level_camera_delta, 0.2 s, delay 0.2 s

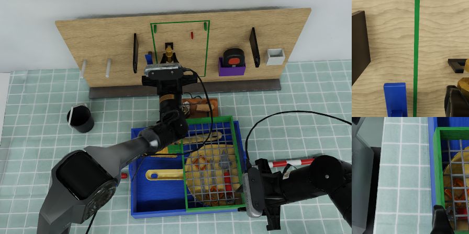R 123 695 137, -56 83 -2, -5 -1 100, 34. L -44 663 510, -3 6 100, 100 0 3, 19. Camera 858, -4 89 45, 100 4 0

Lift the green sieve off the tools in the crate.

R500500500500500500501 L500501510500500500481
